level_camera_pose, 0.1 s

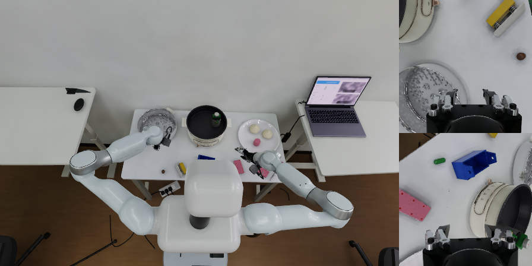R 269 1266 591, -39 75 53, -63 -64 45, 69. L -240 1263 646, -6 95 30, -31 27 -91, 48. Camera 1465, 1 86 50, 100 -1 0
R567816398461575553437436545069 L440816412494595530469527409048

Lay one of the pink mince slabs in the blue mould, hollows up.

R571822395466583545420450532068 L440816411494595530469527409048
